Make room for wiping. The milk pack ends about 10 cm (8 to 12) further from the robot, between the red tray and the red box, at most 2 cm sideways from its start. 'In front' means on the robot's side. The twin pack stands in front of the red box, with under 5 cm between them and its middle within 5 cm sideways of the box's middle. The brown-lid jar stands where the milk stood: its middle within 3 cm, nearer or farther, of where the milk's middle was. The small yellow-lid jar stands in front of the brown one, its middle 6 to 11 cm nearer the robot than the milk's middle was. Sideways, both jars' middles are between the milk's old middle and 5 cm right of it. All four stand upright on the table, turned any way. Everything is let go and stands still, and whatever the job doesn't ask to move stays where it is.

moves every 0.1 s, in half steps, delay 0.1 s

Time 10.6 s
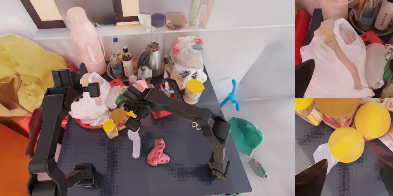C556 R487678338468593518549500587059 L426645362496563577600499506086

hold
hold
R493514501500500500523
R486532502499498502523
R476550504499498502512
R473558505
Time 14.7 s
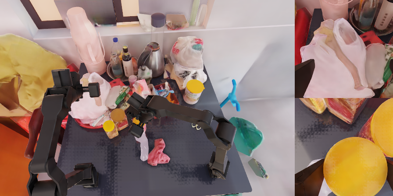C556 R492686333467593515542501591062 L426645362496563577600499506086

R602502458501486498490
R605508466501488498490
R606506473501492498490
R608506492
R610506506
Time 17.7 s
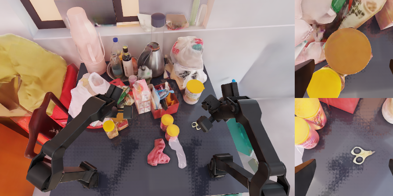C556 R569669334470589534576500565086 L461676343502591542600499496086

R506500501
R499502497
hold
hold
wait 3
L499518506
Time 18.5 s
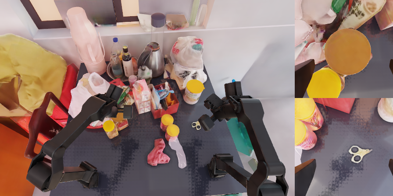C556 R570668335470589535577501563086 L461675343502591542600499496086

L496534513
L496544518
L496542518
L498540517
L499536515
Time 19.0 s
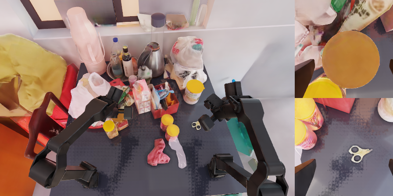C556 R570668335470589535577501563086 L460684347502591542600499497086

L500530513
L500530513
L501518507
L499508502
hold
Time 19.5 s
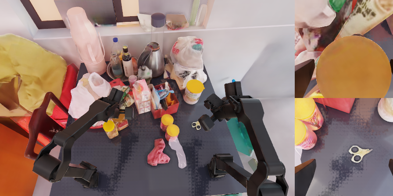C556 R570668335470589535577501563086 L460690350502591542600499497086

hold
L499502497500500500460
L501500498500500500460
L500500500500500500460
L500502500500500500460
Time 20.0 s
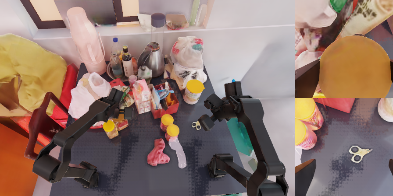C556 R570668335470589535577501563086 L460690350502590543600499497069

L501500498500500500460
L501500498500500500460
L503484499500504500490
L504470497500508500490
L512464497500508500490
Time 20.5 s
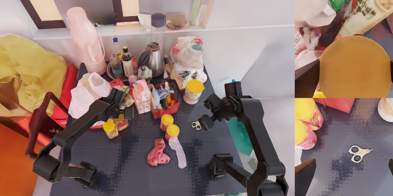C556 R570668335470589535577501563086 L460689349503591541600499495069

L520468496503506499490
L514482498
L504492500
L499494502
L501494503
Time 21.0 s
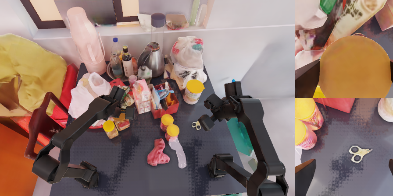C556 R570668335470589535577501563086 L463685348505591541600499491069

L500494504
L500494504
L499496502
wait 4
L526498497500506500490
L548500492499514502490
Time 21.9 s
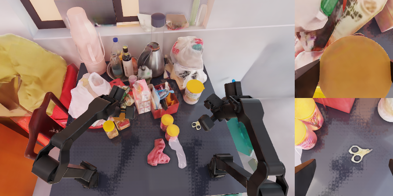C556 R570668335470589535577501563086 L463684348505591542600499491069

L585498494500518500490
L604498497500518500490
L613496510501518498490
L611496522501516498490
L589498536502514501490
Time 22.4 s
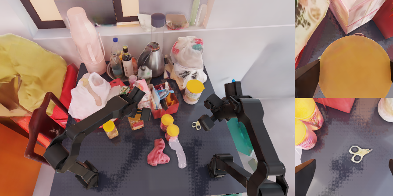C556 R570668335470589535577501563086 L486684349511591541597499476069

L570500543502512501490
L537518529500508500490
L516532512
L504532502
L502522501
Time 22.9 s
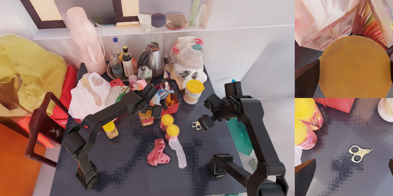C556 R570668335470589535577501563086 L498688355514590540595499469069

L500510500
L500504500
hold
hold
L500500500500500500518
